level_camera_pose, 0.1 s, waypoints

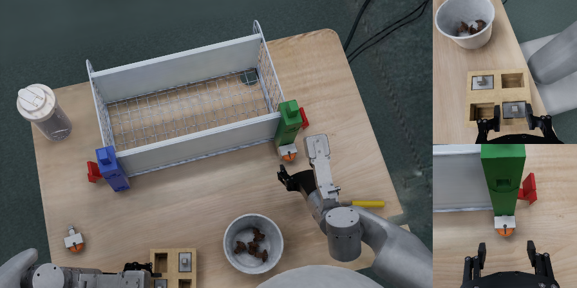R 181 1135 319, -18 70 69, 97 0 25, 60. L -130 1135 66, 71 71 2, 2 1 -100, 36. Camera 1217, 0 95 31, 100 0 0
R545784330482570569597500525060 L467784266571571502502501400036

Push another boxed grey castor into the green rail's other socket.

R545784330482570569597501525060 L470789265571571502502501400000
